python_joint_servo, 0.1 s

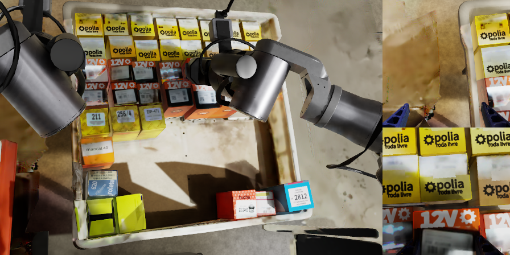R joints -54 -25 66 -74 -26 60 -24, 463 -73 109, 49 4 -87, 8 -100 0, 49. L joints -26 53 -38 -106 26 63 38, 444 255 188, 56 0 -83, 0 -100 1, 70. Camera 139 210 845, 23 -31 -92, -7 -95 31
right.servo_j([-0.939, -0.441, 1.159, -1.290, -0.453, 1.042, -0.421])
right.gripper.move(0.049)
left.servo_j([-0.457, 0.924, -0.657, -1.856, 0.452, 1.103, 0.660])
left.gripper.move(0.070)

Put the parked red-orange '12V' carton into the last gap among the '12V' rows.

right.servo_j([-0.931, -0.417, 1.170, -1.230, -0.440, 1.001, -0.427])
right.gripper.move(0.044)
